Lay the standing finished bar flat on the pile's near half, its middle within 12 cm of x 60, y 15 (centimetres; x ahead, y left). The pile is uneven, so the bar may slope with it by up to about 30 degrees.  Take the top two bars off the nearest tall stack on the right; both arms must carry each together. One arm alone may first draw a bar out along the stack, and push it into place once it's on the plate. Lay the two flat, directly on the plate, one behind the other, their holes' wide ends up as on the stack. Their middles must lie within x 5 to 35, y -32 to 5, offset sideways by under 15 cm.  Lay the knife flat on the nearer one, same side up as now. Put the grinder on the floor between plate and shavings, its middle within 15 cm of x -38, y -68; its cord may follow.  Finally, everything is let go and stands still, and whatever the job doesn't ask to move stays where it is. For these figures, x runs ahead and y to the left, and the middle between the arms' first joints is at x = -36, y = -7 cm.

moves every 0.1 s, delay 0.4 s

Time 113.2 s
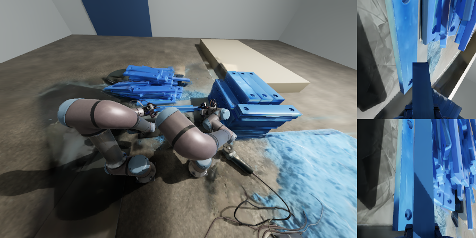C550 R552673426462556574495419559026 L459674421569540561495419559026

R488516506 L490516504
R488517506 L490516504
R488518506 L490517504
R487518507501499500490 L489518505
R487519507 L489519505
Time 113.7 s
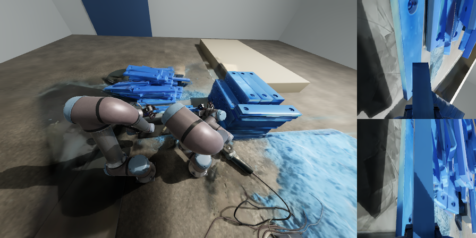C550 R549678428462556573495420559026 L456679422568541561495420559026

R487519507 L489519505
R487519507 L489519505501499500490
R488516506 L491516504
R489517505 L491516504
R489517505 L491517505
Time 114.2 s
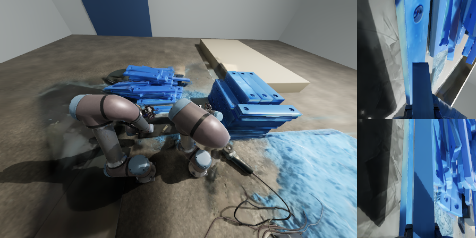C550 R545684430461556573495419559026 L452685423568541561495420559026

R489519505 L491518505
R488520505 L490519505
R488520505 L490519505
R488521505 L490520505
R488520505 L491519505
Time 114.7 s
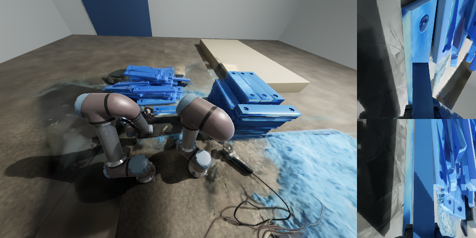C550 R542689432461556573494419559026 L449691425567541562494419559026

R490518505 L492517505
R491517505 L493516504
R492515504 L494515504
R492515504 L495514503
R493514503 L495513503
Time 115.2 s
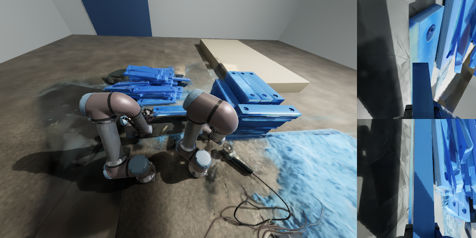C550 R539695433461556573494419559026 L446697426567541562494419559026

R494513503 L496511503
R494511503 L496510502
R495510503 L497509502
R495509503 L497508502
R496508502 L498507502
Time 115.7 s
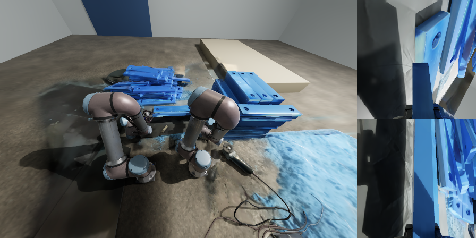C550 R537700434461556573494419559026 L444702428567541562494419559026

R496507502 L498506502
R496506502 L499505501
R497506502 L499505501
R497505502 L499504501
R497505502 L499504501
